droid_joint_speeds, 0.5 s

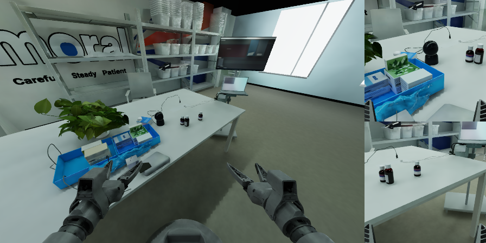R joints -127 3 8 -163 5 -16 6, 351 -252 219, 94 2 -34, 1 -100 -1, 119. L joints 127 -3 -9 -164 -4 16 -6, 354 266 232, 95 1 -33, 0 -100 -3, 119. Base. Camera 49 24 657, 83 -1 -55, 0 -100 1

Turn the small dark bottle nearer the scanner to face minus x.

[0.00, 0.00, 0.00, 0.00, 0.00, 0.00, 0.00, 0.01, 0.00, 0.00, 0.00, 0.00, 0.00, 0.00, 0.00, 0.01, 0.043, -0.024, 0.066]
